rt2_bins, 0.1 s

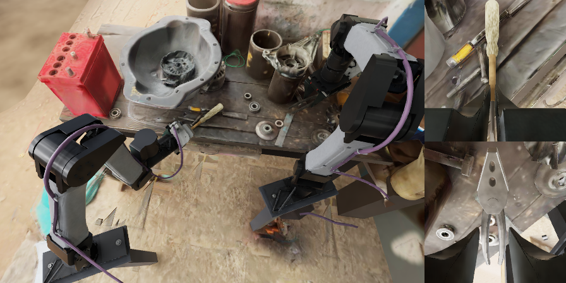R 234 -440 113, 4 -15 -99, -98 -19 -1, 34. L 289 -41 21, 48 -86 -17, -84 -39 -38, 5. Camera -115 0 702, 44 -14 -89, -29 -96 0

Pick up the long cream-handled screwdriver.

0 127 139 127 128 129 130 255 127 131 132 128 128 128 255
